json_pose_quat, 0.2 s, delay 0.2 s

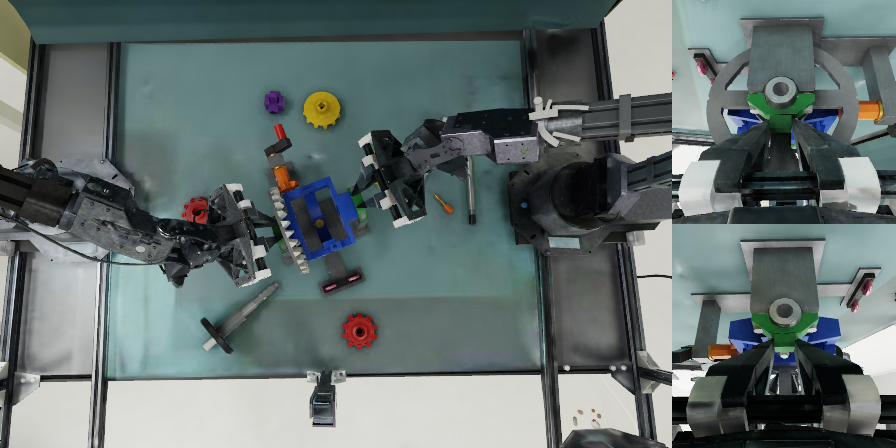R -7 -68 132, -21 54 -82, -94 -35 1, 19. L -63 81 132, 17 -57 -81, 94 33 -3, 19. Camera -161 -10 797, 16 -2 -99, -2 -100 2
{"right": {"position": [-0.007, -0.068, 0.132], "rotation": [0.169, -0.782, 0.545, 0.251], "gripper": 0.019}, "left": {"position": [-0.063, 0.081, 0.132], "rotation": [0.245, 0.545, 0.778, -0.192], "gripper": 0.019}}

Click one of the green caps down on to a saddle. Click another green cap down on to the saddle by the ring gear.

{"right": {"position": [-0.008, -0.068, 0.129], "rotation": [0.164, -0.784, 0.545, 0.248], "gripper": 0.007}, "left": {"position": [-0.064, 0.087, 0.119], "rotation": [0.238, 0.550, 0.779, -0.183], "gripper": 0.008}}
